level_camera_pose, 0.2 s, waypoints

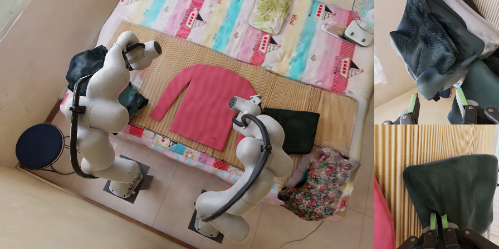R 519 1304 418, 79 61 -9, 61 -79 -6, 10. L -430 1076 670, -82 57 5, 57 82 -7, 61. Camera 1338, -1 96 28, 100 1 0
R630826354579561491561421494010 L393769418418557505557582493061

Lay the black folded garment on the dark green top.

R630826354579561491561421493000 L393769418418557505557582493060
